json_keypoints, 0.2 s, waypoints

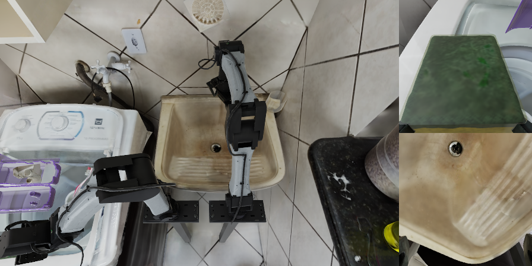R 380 -79 -140, 5 4 -100, -84 -54 -6, 97. L -119 546 -198, -1 82 -57, 98 13 17, 63. Camera -186 -6 511, 54 2 -84, 0 -100 -3
{"right": {"points": [374.3, -83.3, -19.8, 428.8, -47.5, -136.2, 330.9, -110.4, -142.9]}, "left": {"points": [-117.5, 447.0, -130.1, -78.2, 551.2, -190.9, -159.1, 540.6, -205.1]}}

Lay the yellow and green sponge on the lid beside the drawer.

{"right": {"points": [374.4, -83.0, -19.8, 429.2, -47.2, -136.2, 330.4, -110.5, -142.9]}, "left": {"points": [-120.8, 454.1, -161.4, -80.8, 558.5, -217.8, -151.7, 555.9, -227.4]}}
